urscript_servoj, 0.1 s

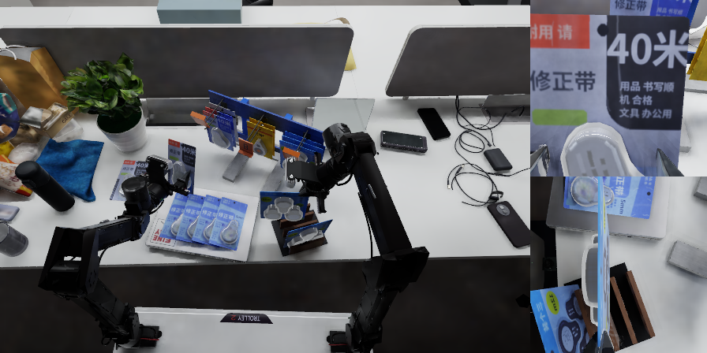R joints 15 102 110 -88 -28 -73, 325 -143 238, 0 49 -87, 100 -1 -1, 2. L joints -2 93 38 43 20 2, 453 227 142, 90 -37 -24, -36 -93 7, 68. Camera -103 -48 987, 54 0 -84, 3 -100 1
servoj([0.2550, 1.7772, 1.9156, -1.5350, -0.4923, -1.2824]) # right
rq_move(249) # right
servoj([-0.0324, 1.6271, 0.6691, 0.7513, 0.3480, 0.0322]) # left
rq_move(57) # left

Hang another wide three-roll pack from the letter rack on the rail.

servoj([0.2771, 1.7536, 1.8759, -1.4500, -0.4682, -1.0935]) # right
rq_move(255) # right
servoj([-0.0934, 1.7776, 0.6830, 1.0730, 0.2967, 0.0150]) # left
rq_move(177) # left
